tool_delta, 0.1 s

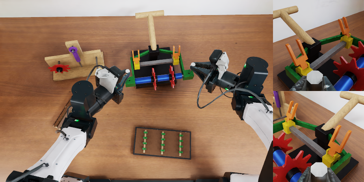R 185 685 363, -79 22 57, 59 0 81, 13. L -49 678 334, 64 19 75, 76 1 -65, 13. Camera 881, -2 93 37, 100 2 0

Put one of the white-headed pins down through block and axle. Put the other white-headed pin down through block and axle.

R500498501500500499487 L498501500500500500487
